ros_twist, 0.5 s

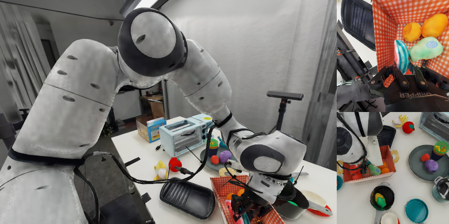R 481 -130 60, -27 20 -94, 78 -53 -33, 41. Camera 110 -280 590, 52 80 -29, 82 -56 -9

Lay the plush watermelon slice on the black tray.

twist: {linear: {x: -0.030, y: 0.080, z: 0.118}, angular: {x: 0.01, y: -0.01, z: 0.66}}
gripper: {position: 0.001}
